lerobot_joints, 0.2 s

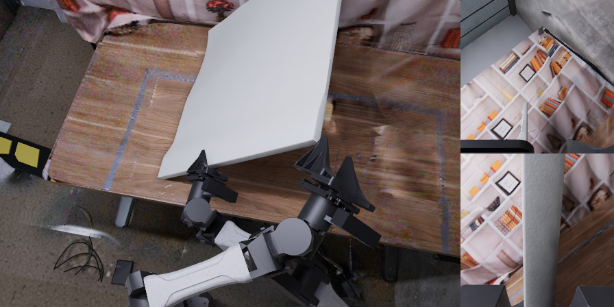R joints 64 134 97 51 73 26, 394 207 190, 98 -16 7, -8 -77 -63, 19. L joints -64 86 93 14 -37 55, 303 -73 500, 86 -41 29, -14 -75 -64, 74. Camera -4 84 1139, 40 5 -92, 13 -99 0
{"right_j1.pos": 64.2, "right_j2.pos": 134.0, "right_j3.pos": 96.7, "right_j4.pos": 51.2, "right_j5.pos": 73.1, "right_j6.pos": 25.9, "right_grip.pos": 25, "left_j1.pos": -64.0, "left_j2.pos": 85.8, "left_j3.pos": 92.7, "left_j4.pos": 14.2, "left_j5.pos": -36.5, "left_j6.pos": 55.1, "left_grip.pos": 100}

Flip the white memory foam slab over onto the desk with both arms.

{"right_j1.pos": 63.1, "right_j2.pos": 130.6, "right_j3.pos": 93.8, "right_j4.pos": 50.4, "right_j5.pos": 74.0, "right_j6.pos": 28.2, "right_grip.pos": 0, "left_j1.pos": -67.7, "left_j2.pos": 82.6, "left_j3.pos": 92.9, "left_j4.pos": 11.5, "left_j5.pos": -44.4, "left_j6.pos": 58.5, "left_grip.pos": 100}
